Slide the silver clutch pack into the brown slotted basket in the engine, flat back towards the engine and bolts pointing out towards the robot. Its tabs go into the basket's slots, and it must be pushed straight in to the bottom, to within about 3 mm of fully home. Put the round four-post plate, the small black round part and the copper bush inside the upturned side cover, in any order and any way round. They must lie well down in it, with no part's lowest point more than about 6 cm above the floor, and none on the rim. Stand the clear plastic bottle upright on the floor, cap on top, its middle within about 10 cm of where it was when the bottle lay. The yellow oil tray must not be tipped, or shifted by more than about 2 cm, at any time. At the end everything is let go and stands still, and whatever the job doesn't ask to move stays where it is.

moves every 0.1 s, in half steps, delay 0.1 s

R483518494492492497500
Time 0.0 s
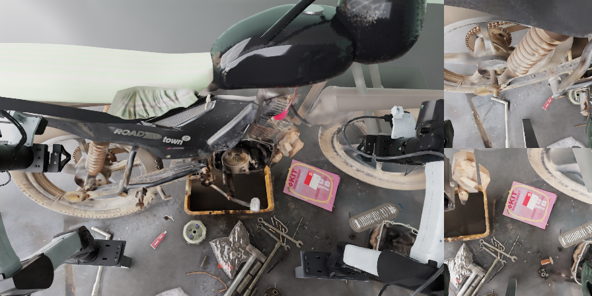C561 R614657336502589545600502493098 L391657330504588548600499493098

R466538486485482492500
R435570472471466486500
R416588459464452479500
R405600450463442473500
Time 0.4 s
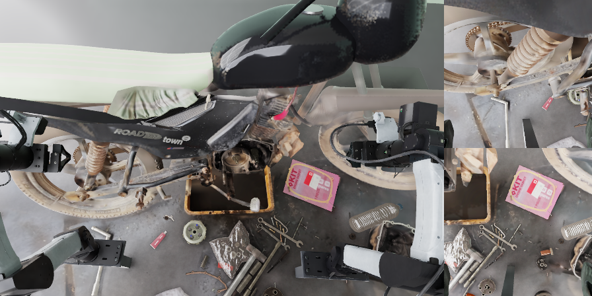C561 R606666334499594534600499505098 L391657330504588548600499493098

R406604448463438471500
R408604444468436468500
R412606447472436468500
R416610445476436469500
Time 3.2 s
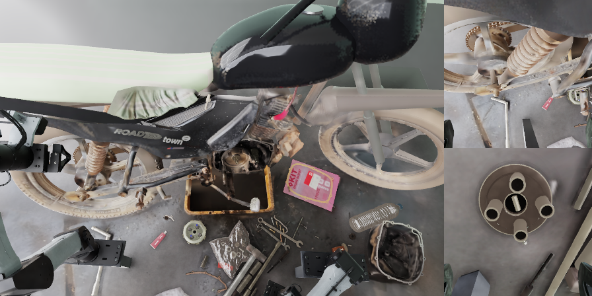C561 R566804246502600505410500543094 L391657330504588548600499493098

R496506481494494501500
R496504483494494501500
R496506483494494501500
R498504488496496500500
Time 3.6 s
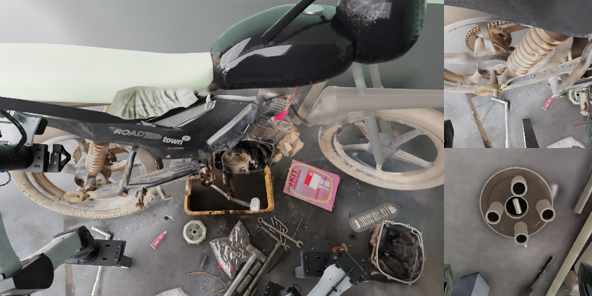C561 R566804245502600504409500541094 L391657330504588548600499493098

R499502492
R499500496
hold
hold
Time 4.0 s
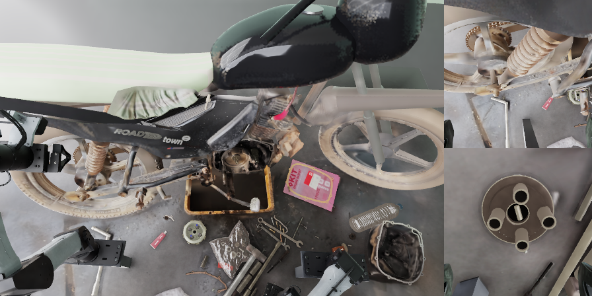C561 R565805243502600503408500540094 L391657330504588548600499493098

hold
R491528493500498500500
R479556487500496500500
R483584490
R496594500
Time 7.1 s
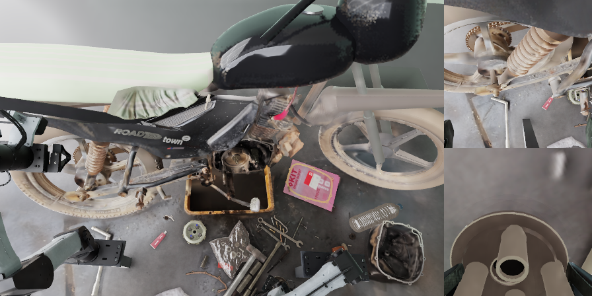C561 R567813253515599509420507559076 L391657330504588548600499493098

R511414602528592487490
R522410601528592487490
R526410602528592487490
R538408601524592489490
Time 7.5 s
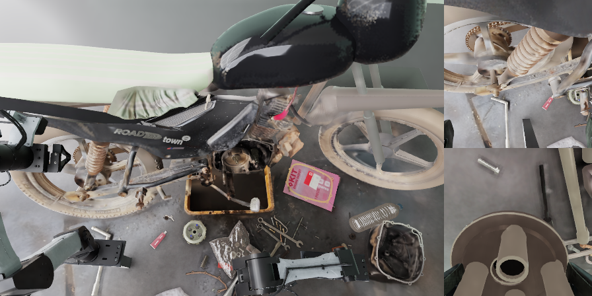C561 R571801268531595509454506589076 L391657330504588548600499493098

R548406601522590489490
R563408595519586490490
R571414590519582494490
R581424581517574496490
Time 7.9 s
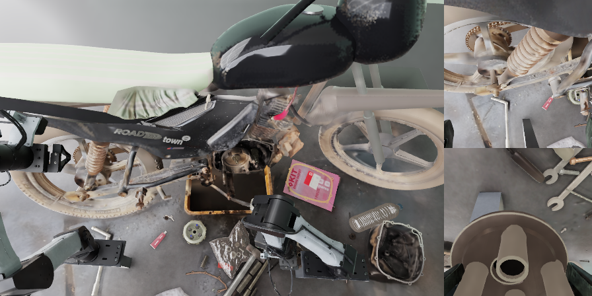C561 R581785284541591493515501599076 L391657330504588548600499493098

R592428572515568496490
R600436557513562496490
R607442548512558498490
R613450532512556498490
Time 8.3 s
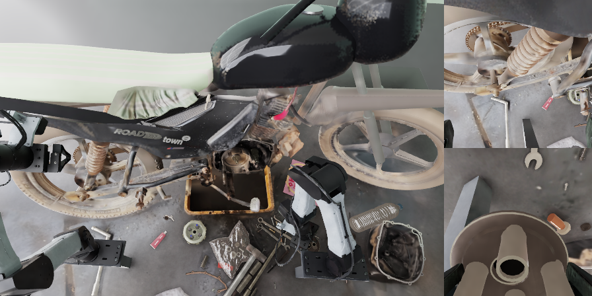C561 R596774295534592479559496581076 L391657330504588548600499493098

R618454523511554495490
R624460509509554495490
R629464502509556495490
R638470491511558495490
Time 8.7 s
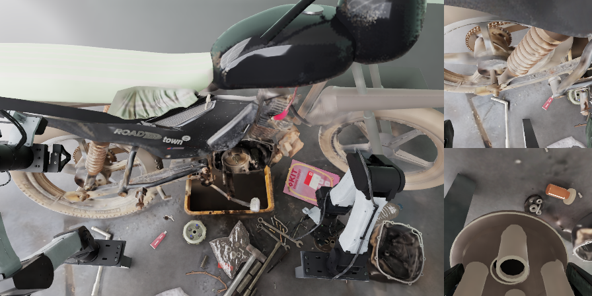C561 R614768296522593471587495549076 L391657330504588548600499493098

R648474494513560494490
R664482494515560494490
R675486488517562494490
R678496478519560494490
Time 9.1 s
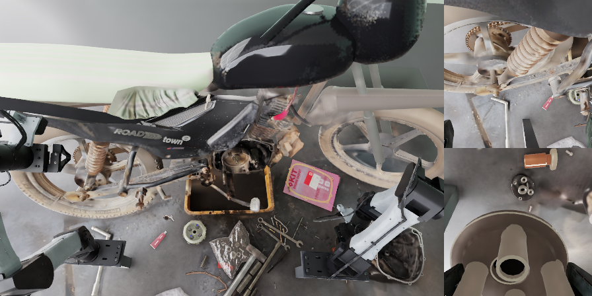C561 R637766293508595470599494509076 L391657330504588548600499493098

R669508469518558498490
R660518460520556501490
R661520458522556499490
R665522456525554495490
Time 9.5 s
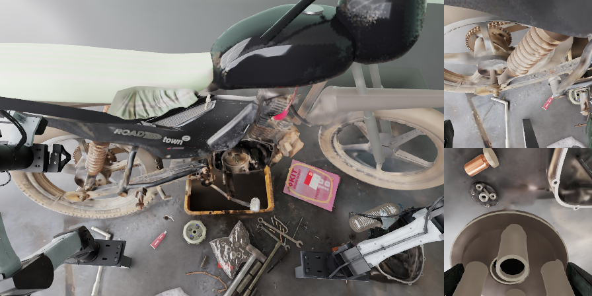C561 R666768285498597477596495471076 L391657330504588548600499493098

R665524456525554493490
R657524457525554491490
R652522461526554489490
R622514473522546489490
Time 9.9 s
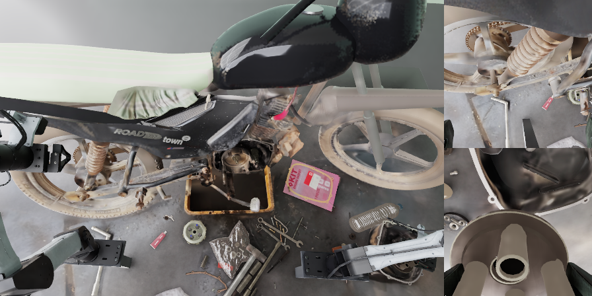C561 R691773276494599489583499444076 L391657330504588548600499493098

R599508482518538488490
R557500495511526493490
R534498504507516495490
R519494506504510497490
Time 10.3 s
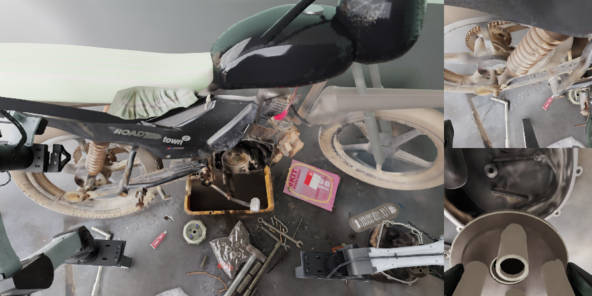C561 R704776272496600497573501431076 L391657330504588548600499493098

R518494504502508496490
R518492502503508494490
R518492502503506494490
R516492500500506496490
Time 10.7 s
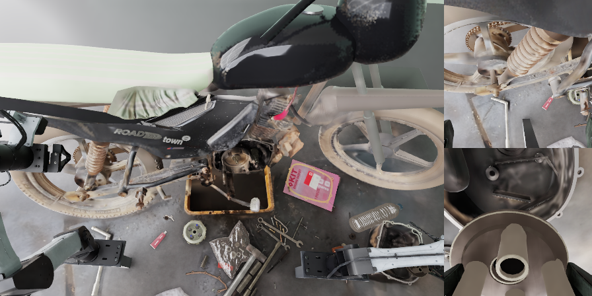C561 R704776272496600498571502430076 L391657330504588548600499493098

R514494500
R508496499
hold
hold
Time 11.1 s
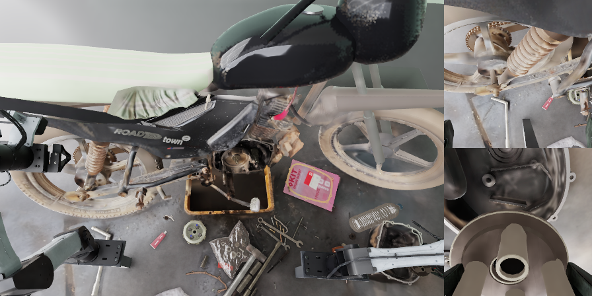C561 R707775273498600499570501428076 L391657330504588548600499493098

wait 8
R509524509
R520550519
R530596532
R535628541
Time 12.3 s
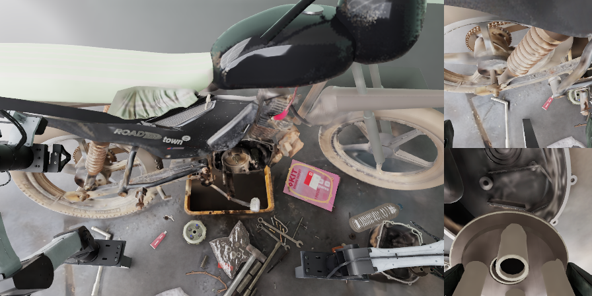C561 R708781273497600499569501428076 L391657330504588548600499493098

R523650539
R514656530
R512636518
R515614512501498494490
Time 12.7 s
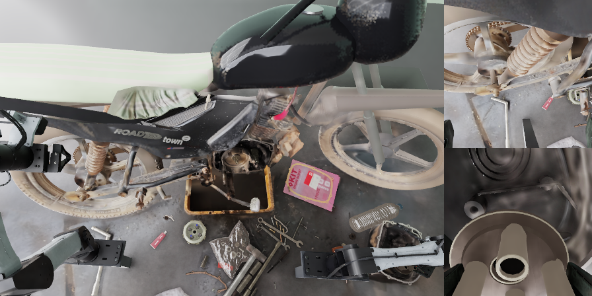C561 R709807276494600498569503428076 L391657330504588548600499493098

R519580512501498492490
R523556513501498492490
R523528513501498492490
R521508513501498494490
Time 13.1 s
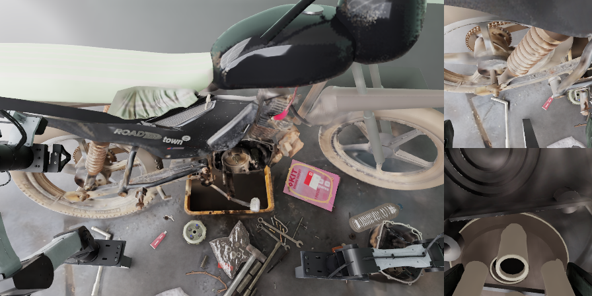C561 R709822276495600498569503427076 L391657330504588548600499493098

R517498512
R515496512
R509498511
R505498511
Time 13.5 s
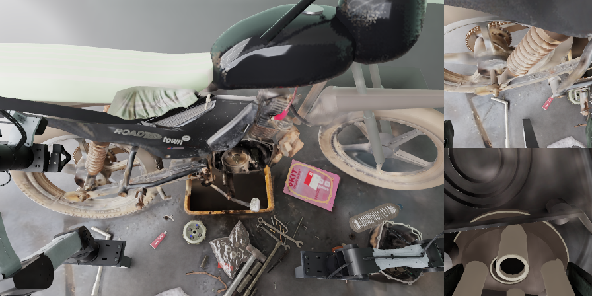C561 R711823276496600499569501427076 L391657330504588548600499493098

R505500511
R503500510
R501500508
hold
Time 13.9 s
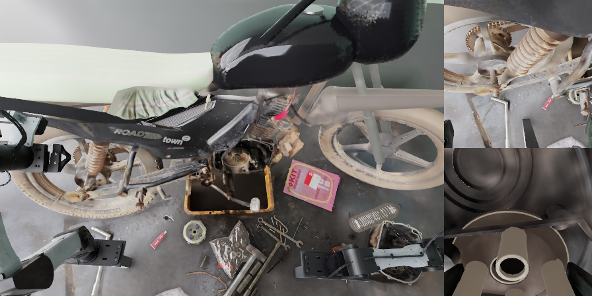C561 R711822278497600499569501428076 L391657330504588548600499493098

hold
hold
hold
R498500500500500500517
R498500500500500500517
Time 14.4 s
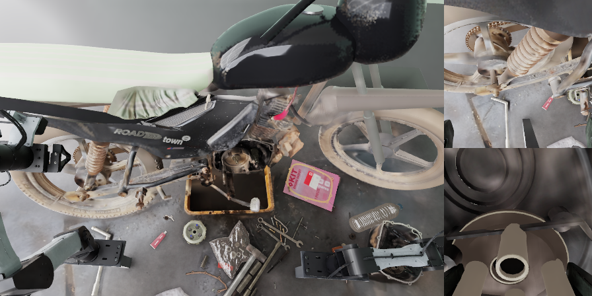C561 R711822278497600499569501428076 L391657330504588548600499493098

R498500500500500500514
hold
hold
R496500500
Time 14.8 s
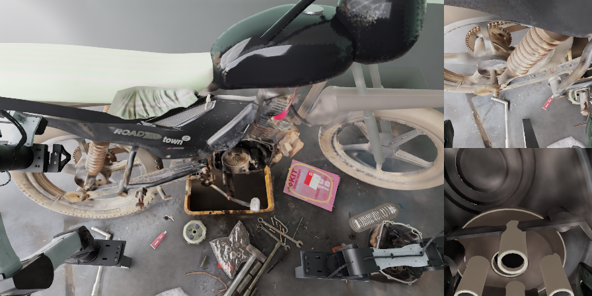C561 R711822278497600499569501428091 L391657330504588548600499493098

R500482500
R502462498
R516438500
R542414503501500492500
R544398503501502490500
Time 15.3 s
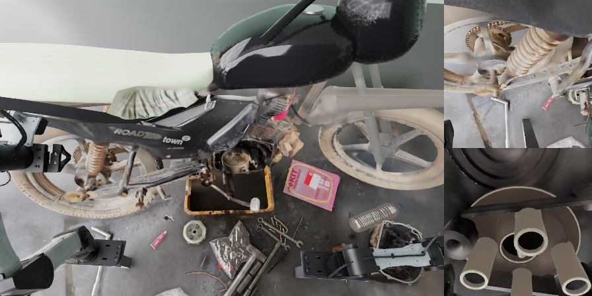C561 R707821277492600498569504428091 L391657330504588548600499493098

R526396501501502492500
R478406495502506496500
R441416491502510498500
R407430488502512500500
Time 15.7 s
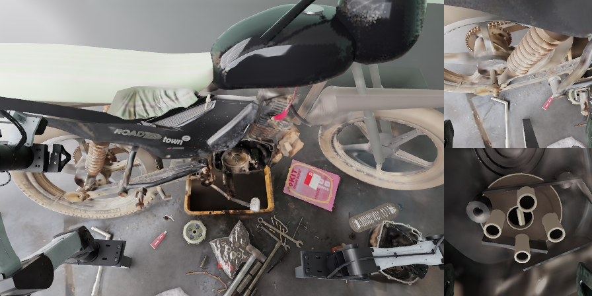C561 R704808277492600498568504427091 L391657330504588548600499493098

R393440489502514500500
R376458491502516496500
R364472493501516492500
R349488497499516494500
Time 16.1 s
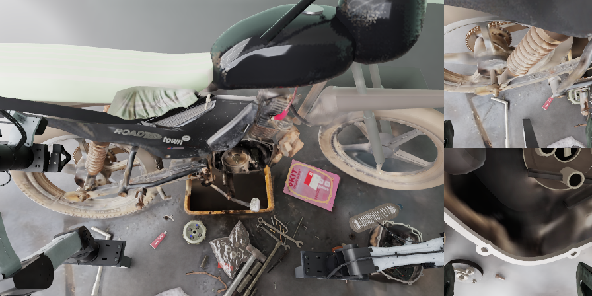C561 R682801275492600499564504423091 L391657330504588548600499493098

R341502500499516496500
R347512501499514496500
R351520497499514496500
R388540494500512500500
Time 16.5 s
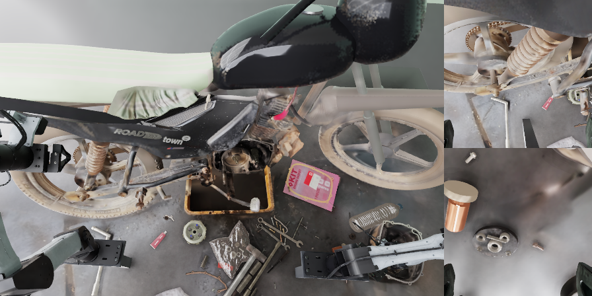C561 R656802276499600499559500419091 L391657330504588548600499493098

R412556491499508508500
R458538495500506504500
R488516499
R508504501
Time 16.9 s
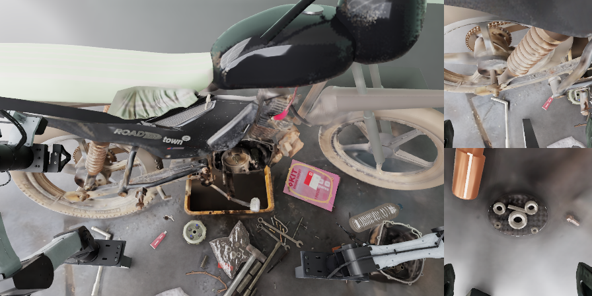C561 R642808274496600499556501417091 L391657330504588548600499493098

R510504501
R510504501
R510504501
R506502501
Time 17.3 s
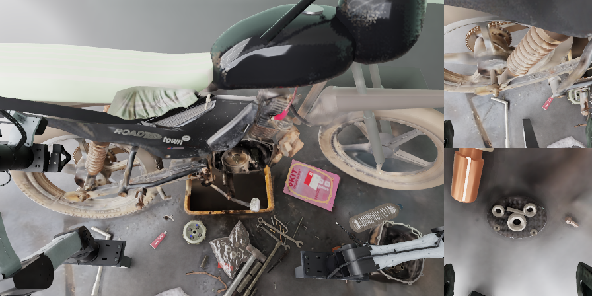C561 R642808275497600499555501417091 L391657330504588548600499493098

R504502500
hold
hold
hold
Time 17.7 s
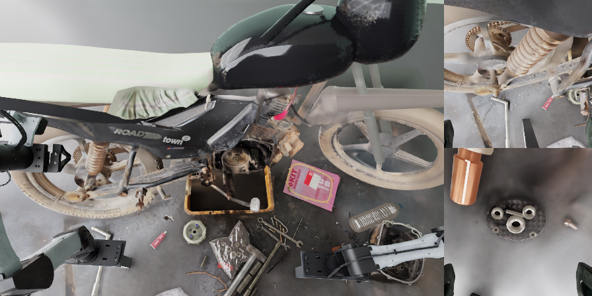C561 R643809275497600499555501417091 L391657330504588548600499493098

hold
R506528503500484500500
R509558505500470500500
R507582505500468502500
R500588504498472502500
R496574503500482502500
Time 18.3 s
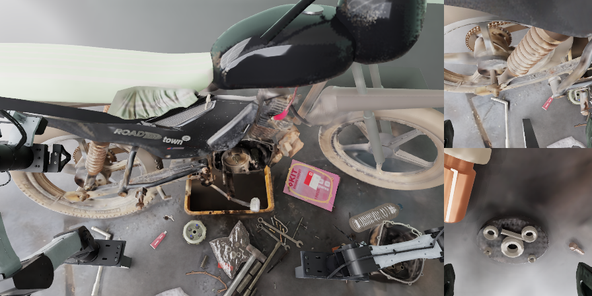C561 R645819275498600499562500421091 L391657330504588548600499493098

R492558501500488502500
R496530500500492502500
R500512500500492500500
R500500500500494500500
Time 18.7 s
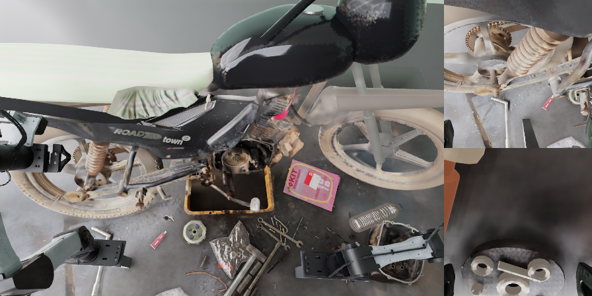C561 R644828276498600499565501424091 L391657330504588548600499493098

R498500500500494502500
R498500500500494502500
R498500500500494502460
R496500500500496502460
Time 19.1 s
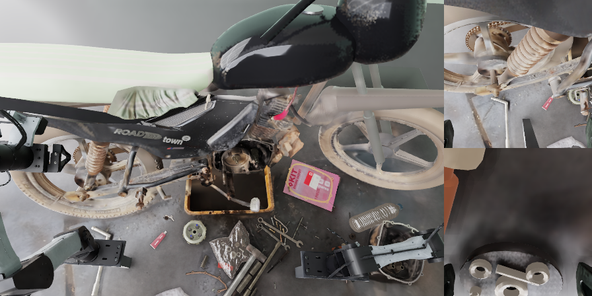C561 R645829276498600499566501425081 L391657330504588548600499493098

R498500500498496502460
R498500498498498500460
R498500498498498500460
R498474498
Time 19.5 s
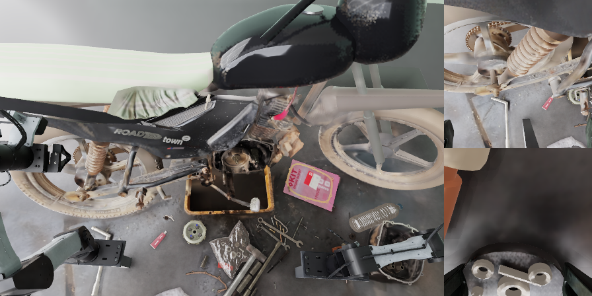C561 R645829276498600499567501426070 L391657330504588548600499493098

R498450498
R539418507500528500490
R591394515500554498490
R640382524499584490490
